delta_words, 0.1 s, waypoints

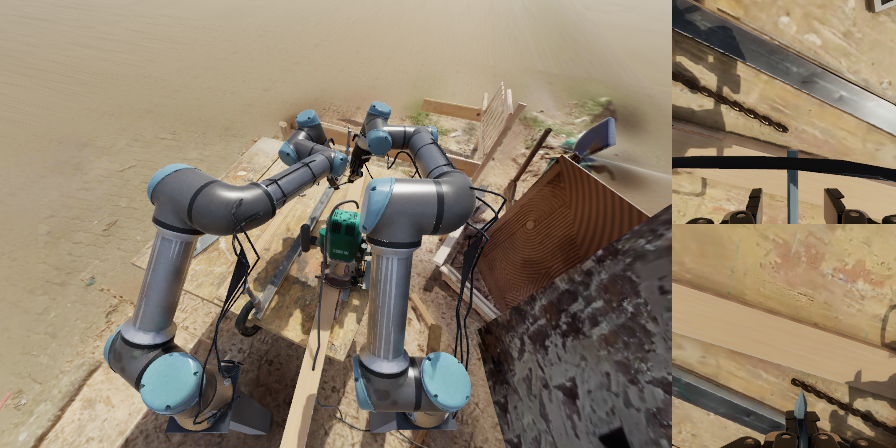R 79 753 869, -26 97 -2, 10 0 -100, 7. L 18 770 864, 34 94 3, -9 0 100, 47. Camera 923, 2 77 64, 100 -2 0

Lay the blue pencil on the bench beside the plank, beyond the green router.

R right 27 up 4 away 4 tipaway 0 close 7 L left 21 up 25 near 2 tipaway 0 open 40
